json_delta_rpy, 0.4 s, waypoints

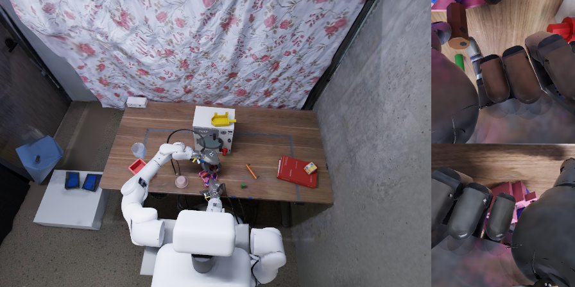R 366 45 14, 10 30 -95, -86 50 7, 73, tips -74 -120 233, -73 -208 232, -25 -141 141, -5 -144 132, 11 -151 128. L 449 -3 87, -16 -13 -98, 59 -80 1, 18, tips -67 150 214, -69 181 219, -35 149 125, -21 153 116, -2 162 108. Camera -126 -21 1383, 52 2 -86, 7 -100 2

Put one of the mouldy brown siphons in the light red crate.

{"right": {"position": {"x": -2.8, "y": -0.9, "z": -5.0}, "rotation": {"roll": -0.2, "pitch": 1.0, "yaw": 0.0}, "grip": 0.81, "thumb": {"thumb_x": 0.1, "thumb_y": -0.2, "thumb_z": 0.0}, "index": {"index_x": 0.1, "index_y": 0.3, "index_z": 0.0}}, "left": {"position": {"x": 8.3, "y": 17.4, "z": 26.8}, "rotation": {"roll": 0.1, "pitch": 0.2, "yaw": 1.4}, "grip": 0.00, "thumb": {"thumb_x": -0.2, "thumb_y": -0.4, "thumb_z": 0.1}, "index": {"index_x": 0.1, "index_y": -0.3, "index_z": -0.1}}}
